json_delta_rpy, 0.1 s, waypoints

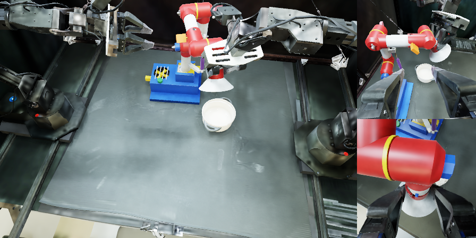R 54 -83 275, 26 34 -90, 46 -87 -19, 41. L 84 104 345, 26 -92 -30, -96 -28 2, 48. Camera -426 -59 777, 53 9 -84, 15 -99 -2

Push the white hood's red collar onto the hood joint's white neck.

{"right": {"position": {"x": 0.1, "y": 0.8, "z": 1.2}, "rotation": {"roll": 0.0, "pitch": -0.1, "yaw": 0.0}, "grip": 0.00}, "left": {"position": {"x": 0.3, "y": -0.6, "z": -0.5}, "rotation": {"roll": 0.1, "pitch": -0.6, "yaw": -0.1}}}
